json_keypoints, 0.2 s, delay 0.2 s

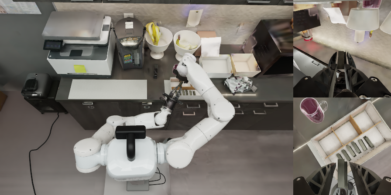R 509 -325 169, 22 -13 -97, -54 -84 -1, 23. L 466 -300 158, 77 -50 40, 55 84 1, 14. Camera -158 -44 1167, 48 -3 -88, -3 -100 2
{"right": {"points": [482.3, -309.0, 284.7, 520.2, -307.0, 168.9, 497.0, -343.0, 168.6]}, "left": {"points": [374.3, -239.4, 109.8, 475.4, -285.7, 157.9, 457.2, -313.8, 157.6]}}

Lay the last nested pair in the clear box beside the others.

{"right": {"points": [478.8, -308.5, 284.8, 515.1, -308.8, 168.9, 495.5, -339.8, 168.6]}, "left": {"points": [374.3, -239.5, 109.8, 473.8, -288.1, 157.9, 458.7, -311.3, 157.6]}}
